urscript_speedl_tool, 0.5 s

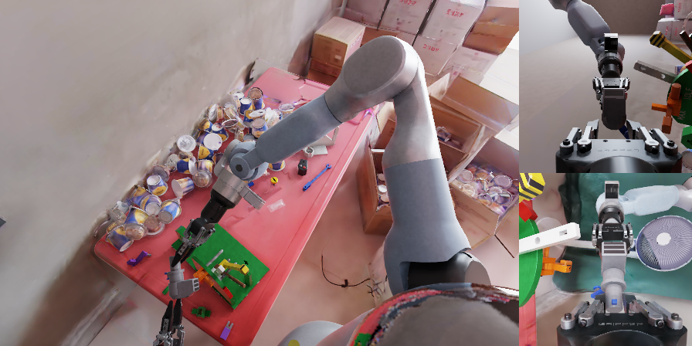R -193 677 247, -57 41 -71, -15 -90 -40, 24. L -192 710 164, 9 -42 91, 15 90 40, 41. Camera 906, 0 80 60, 100 0 0

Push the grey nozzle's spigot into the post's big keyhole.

speedl(in_tool([-0.001, 0.002, 0.001, 0.00, 0.00, 0.00]), a=5) # right
rq_move(255) # right
speedl(in_tool([0.003, 0.005, 0.021, -0.01, -0.01, -0.01]), a=5) # left
rq_move(153) # left
